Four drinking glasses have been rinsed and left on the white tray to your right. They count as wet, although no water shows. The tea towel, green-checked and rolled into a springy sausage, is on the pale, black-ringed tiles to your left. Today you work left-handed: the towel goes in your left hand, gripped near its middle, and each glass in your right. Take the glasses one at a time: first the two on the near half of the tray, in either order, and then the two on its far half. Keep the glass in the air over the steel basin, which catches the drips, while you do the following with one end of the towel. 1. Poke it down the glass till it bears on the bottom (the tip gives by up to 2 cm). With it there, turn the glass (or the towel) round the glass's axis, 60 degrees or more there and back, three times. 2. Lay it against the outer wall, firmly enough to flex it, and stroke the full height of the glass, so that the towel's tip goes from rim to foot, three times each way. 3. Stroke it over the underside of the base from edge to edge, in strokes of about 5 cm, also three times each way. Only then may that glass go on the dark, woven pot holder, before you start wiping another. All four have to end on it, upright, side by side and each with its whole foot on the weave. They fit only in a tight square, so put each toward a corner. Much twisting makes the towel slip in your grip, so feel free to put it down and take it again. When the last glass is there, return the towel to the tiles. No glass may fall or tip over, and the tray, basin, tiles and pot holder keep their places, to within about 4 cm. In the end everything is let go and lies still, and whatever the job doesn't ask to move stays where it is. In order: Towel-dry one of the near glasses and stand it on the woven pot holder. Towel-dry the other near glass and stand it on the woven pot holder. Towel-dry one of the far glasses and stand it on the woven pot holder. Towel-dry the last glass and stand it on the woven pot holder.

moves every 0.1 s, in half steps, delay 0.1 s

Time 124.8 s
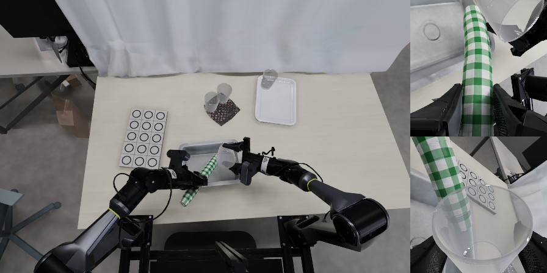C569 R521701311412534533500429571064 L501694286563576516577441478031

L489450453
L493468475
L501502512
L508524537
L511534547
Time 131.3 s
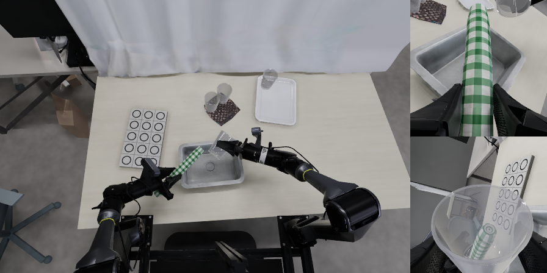C569 R517693318407518533528592528064 L479708295576548544562468429031

R502488508
R502488508
R502488508
R502488508
R502490506
R501494504
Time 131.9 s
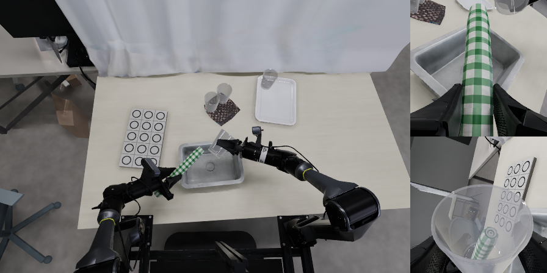C569 R517692319407517533527592529064 L480707295576548544562468428031

R501496502
hold
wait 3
L523486492
L545472481501498498490
L541472492
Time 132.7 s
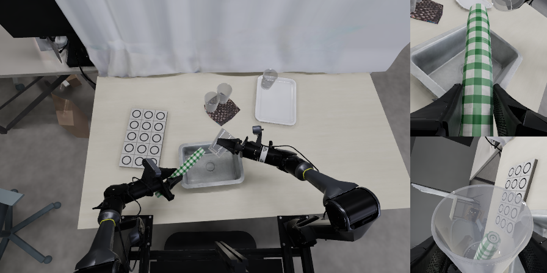C569 R518692319407516534526592529064 L482707293577548542561467427031

L528476511501494498490
L529476500502494499490
L537468483504494499490
L542462465502494499490
L539460456501492498490
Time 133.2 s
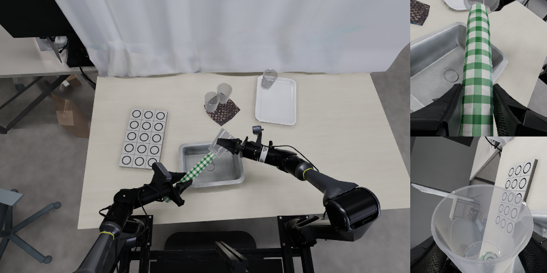C569 R518692319407516534526592529064 L491703288577548541560466427031

L524468474501490498490
L507478496504490499490
L485490533508494500490
L469500559508496500490
L459510568508500500490
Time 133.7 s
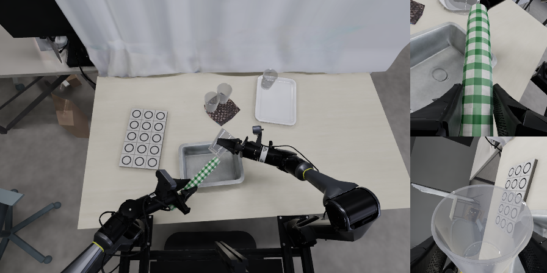C569 R518692319407516534526592529064 L493701285576548544562466430031

L455516563506504498490
L466510543506504498490
L484500523506502498490
L495496512
L516484489
